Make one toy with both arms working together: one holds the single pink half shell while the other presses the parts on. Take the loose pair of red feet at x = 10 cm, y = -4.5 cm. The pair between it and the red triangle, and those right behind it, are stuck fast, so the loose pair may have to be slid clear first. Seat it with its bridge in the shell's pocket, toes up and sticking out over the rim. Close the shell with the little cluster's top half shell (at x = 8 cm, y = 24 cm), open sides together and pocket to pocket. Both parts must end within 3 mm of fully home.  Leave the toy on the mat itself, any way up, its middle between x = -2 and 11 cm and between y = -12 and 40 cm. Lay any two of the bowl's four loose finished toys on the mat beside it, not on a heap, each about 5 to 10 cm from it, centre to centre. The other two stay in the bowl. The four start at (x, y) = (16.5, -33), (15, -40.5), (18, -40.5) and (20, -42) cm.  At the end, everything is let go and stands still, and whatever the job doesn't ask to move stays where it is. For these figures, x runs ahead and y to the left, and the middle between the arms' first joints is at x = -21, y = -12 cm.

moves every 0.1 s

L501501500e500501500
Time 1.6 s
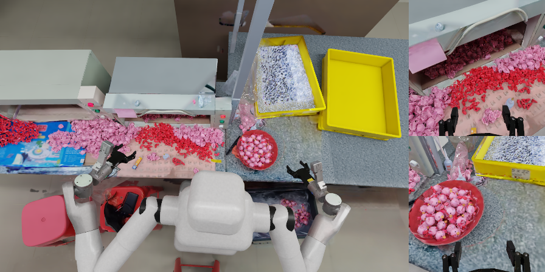C571 R621780303472557577594501533071e597744185 L410753313537558573589501454070e408718190

L503503501500500499500e499503501
L506505503500500497500e499507502
L509507505500501496500e498510504
L513509506500502495500e497514505
L516512508500502494500e498517506
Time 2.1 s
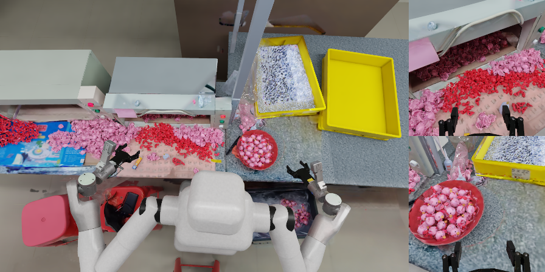C571 R621780303472557577594501533071e597744185 L415756315541556572588495453070e407723191

L521513510501502493500e497519508
L525513511501503492500e497521510
L530514512500504491500e496524512
L535513514500505491500e496525515
L540512515500506491500e496526518
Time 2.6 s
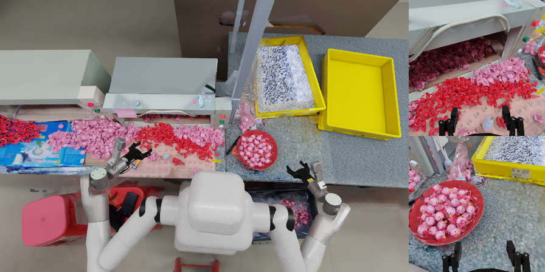C571 R621780303472557577594501533071e597744185 L429764320554549569583482448070e406734197

L545511515500508491500e496527520
L549509514500509491500e495527523
L552507513500510492500e496526525
L556506512500511493500e496525528
L559504510500512494500e495524531
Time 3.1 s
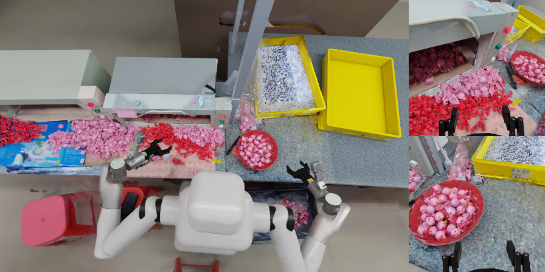C571 R621780303472557577594501533071e597744185 L456769325571541557570470435070e404747210

L561502506500514495500e495522533
L562500503500515496500e495520536
L562500500500515498500e496518537
L560500495500516500500e496515538
L558500490501516501500e496511539
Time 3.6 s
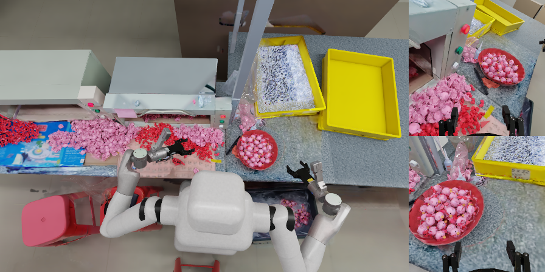C571 R621780303472557577594501533071e597744185 L487771324585539536549467420070e402756228

L554502487501516503500e496507540
L550505483501517505500e496505541
L545507481502516507500e496501541
L539510479502515509500e496498540
L532513477502515510500e496495539
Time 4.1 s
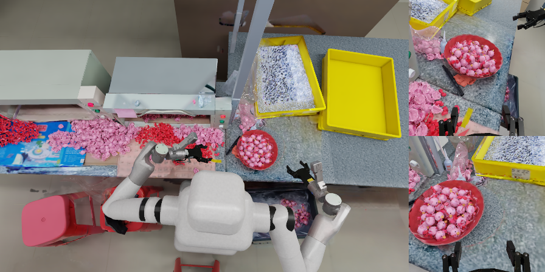C571 R621780303472557577594501533071e597744185 L509775313586549512529473408070e401757247

L525515477502515511500e496492537
L518519477502514512500e496489536
L511521479503513513500e496487533
L504524480504512514500e496485530
L498524483504510514500e495483528
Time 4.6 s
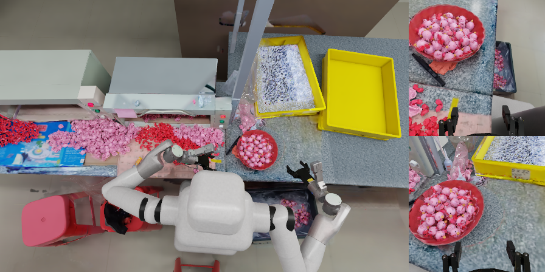C571 R621780303472557577594501533071e597744185 L515786301574567496512482402070e400751264

L492525485503509515500e496482525
L487525488504508515500e496481523
L483524491504507514500e496480520
L479524493504507514500e496480518
L476522496504506514500e497481516
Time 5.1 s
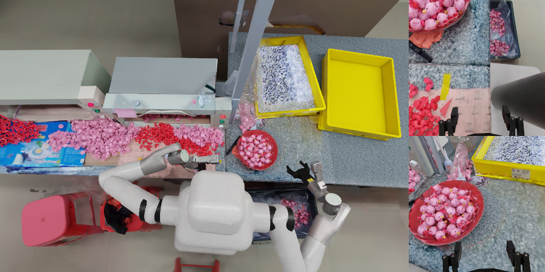C571 R621780303472557577594501533071e597744185 L507799296554584493502490401070e398742274

L475520498503504513500e497482513
L475518500503503512500e497483511
L475516501503503512500e497483510
L475513501503503511500e497485508
L477511502503502509500e497486505
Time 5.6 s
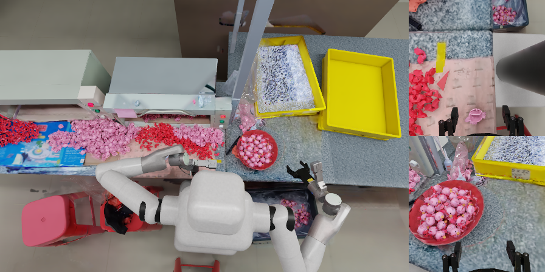C571 R621780303472557577594501533071e597744185 L495808296536593495498496400070e397734280

L480509501502501507500e497488504
L482507502502501507500e498490503
L485505502502501506500e499492503
L490503501501501503500e499494502
L494502501e499496500
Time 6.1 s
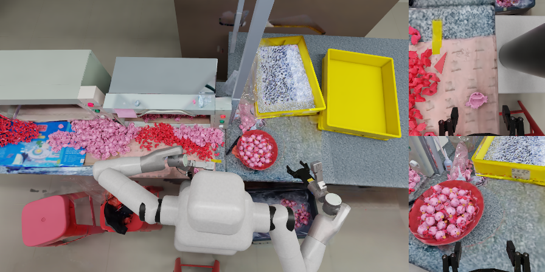C571 R621780303472557577594501533071e597744185 L488811296527596497496498400070e396730281

L497501501e500499500
hold
hold
hold
hold
R500500500500500500460 L501506502505499501476
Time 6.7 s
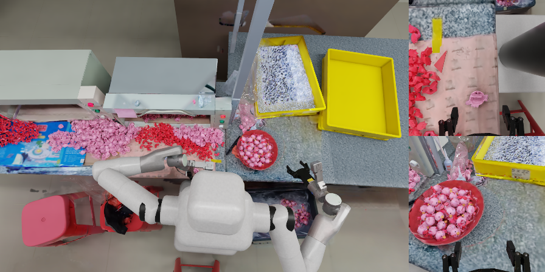C571 R621780303472557577594501533064e597744185 L487811297527596500497501400066e396730281

R500500500500500500460 L501511502508499500476
R500500500500500500460 L503511495505500499485
R500500500500500500461 L501510496505500500500
R500500500500500500473 L502510498506500500500
R500500500500500500489 L502509497504501500500e501501501
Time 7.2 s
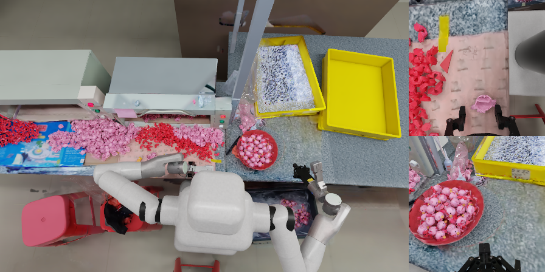C571 R621780303472557577594501533000e597744185 L488817298527595512498513401047e396734278

L503508496e502499505
L502506500
L502504500
hold
hold
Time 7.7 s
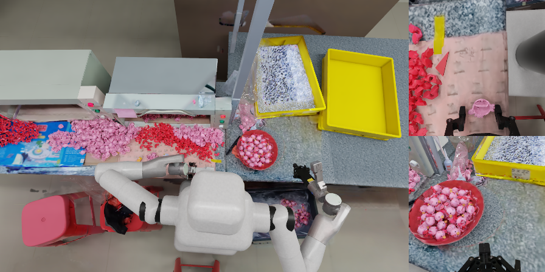C571 R621780303472557577594501533000e597744185 L488819298527595513497514401047e396734279

hold
L500500499500500500469
L500500499500500500469
L500500499500500500479
L500500499500500500479
L500500500500500500479
L500497500498500500490
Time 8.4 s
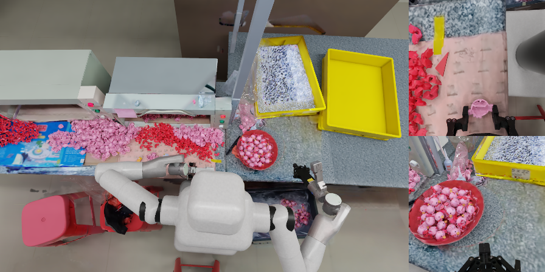C571 R621780303472557577594501533000e597743185 L489819297527595512497513401037e397733279

L500495501
Re503495498 L500493505499499500490
Re503495498 L500494503498499500490
L500494503e500490507
L499495504499500500490e501489508
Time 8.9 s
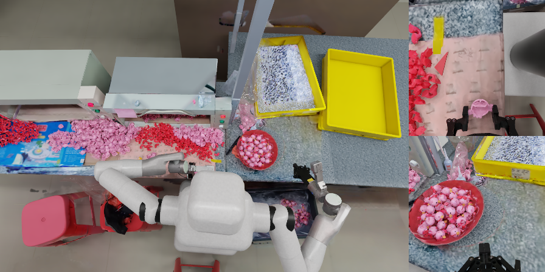C571 R621780303472557577594501533000e597743185 L488816297527596508498509400037e397731281

L500494505
L500495504499500500490
L500496502
L500495503499500500490
L500495502
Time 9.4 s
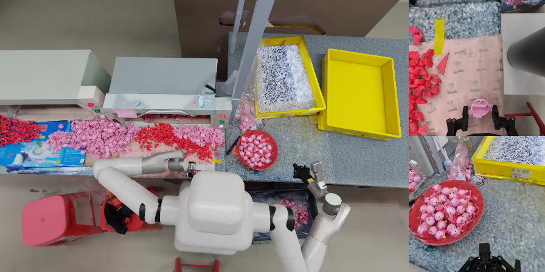C571 R621780303472557577594501533000e597742185 L489814297527596505497506400037e397729282

L500495504499500500490e501491507
L500496503e502490508
L500496506
L501496503499500500490
L501495502
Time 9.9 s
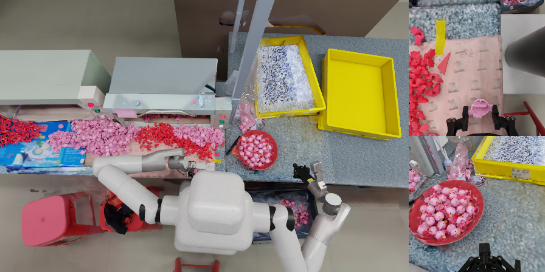C571 R621780303472557577594501533000e597742185 L489813298527596502497503400037e397726284

L500496504
L500498503
L500499502e501494504
Le501494504
L500499503
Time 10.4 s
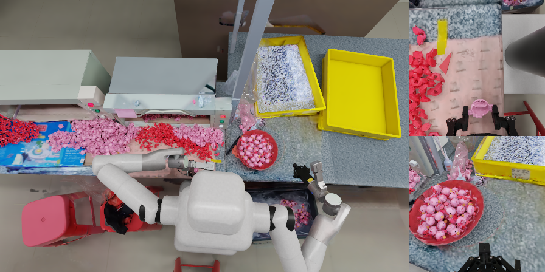C571 R621780303472557577594501533000e597742185 L488812298527596503497503400037e397725285

L501499502
hold
hold
hold
hold
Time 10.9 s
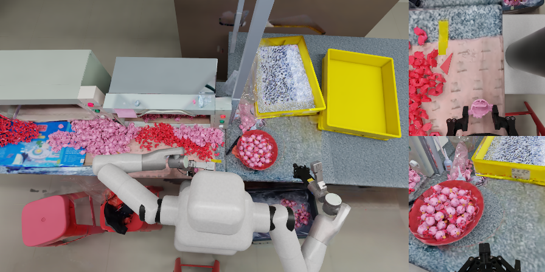C571 R621780303472557577594501533000e597742185 L489812299527596503497504400037e397724285

hold
L500499502e499499499
L501496507501499497490e497497496
L502492515503498494490e493494492
L499488522505498493490e490492487
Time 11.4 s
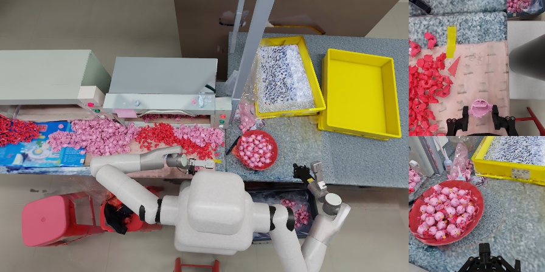C571 R621780303472557577594501533000e597742185 L490810302533594505498506400037e395723283

L498484528507498492490e488490483
L496479533508498490490e486489479
L493474536510499489490e485487475
L488469537512500490490e485486471
L483465536513502490490e486485468
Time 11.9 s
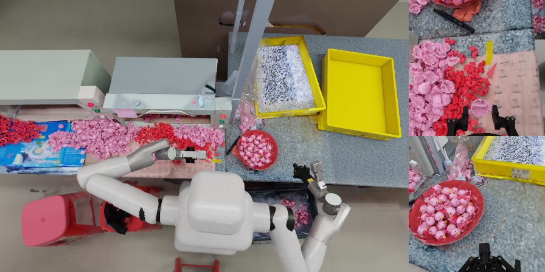C571 R621780303472557577594501533000e597742185 L489796318552583519500522403037e388717271

L479462534514504491490e487485464
L473461530515505494490e489486462
L469460523516506496490e491486460
L465461517516507498490e493487458
L462464511516508501490e496488458
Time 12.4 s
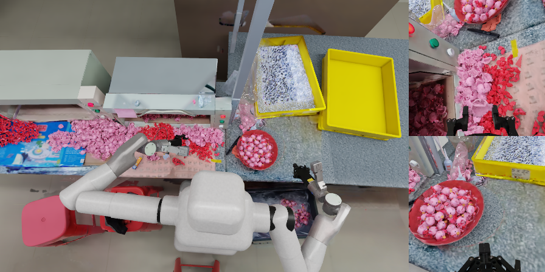C571 R621780303472557577594501533000e597742185 L476776330564570532490548413037e383710252

L460468504515509503490e499490458
L459473498514509505490e501491459
L458477495512508507490e503493461
L458482491510508509490e505495464
L460485489510507509490e506496467
